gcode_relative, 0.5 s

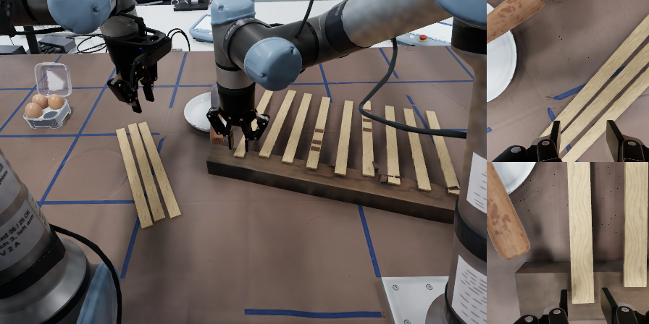R 420 21 77, 0 0 -100, -25 -97 0, 36. L 489 244 151, 0 0 -100, -91 42 0, 45. Camera -149 -14 601, 70 3 -71, 2 -100 -3

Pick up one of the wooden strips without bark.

T1 G91 G1 X-0.1 Y0.2 Z-4.3 A0.0 B0.0 C0.0 S35.7
T2 G91 G1 X0.0 Y0.0 Z0.0 A0.0 B0.0 C0.0 S45.6
